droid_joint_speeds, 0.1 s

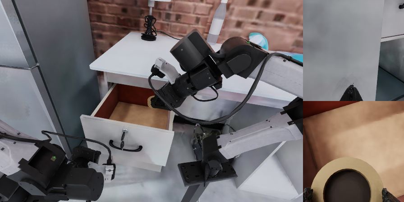R joints 66 50 64 -64 12 13, 122 -115 -34, 43 49 -76, 75 -66 0, 51. L joints -106 74 23 -25 -59 14, 87 91 -227, 79 -36 -50, -47 18 -87, 0. Camera -244 4 248, 78 -20 -60, -19 -98 9

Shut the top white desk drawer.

[0.00, 0.00, 0.00, 0.00, 0.00, 0.00, 0.61, -0.04, 0.01, -0.01, 0.09, -0.04, 0.02, 1.00]
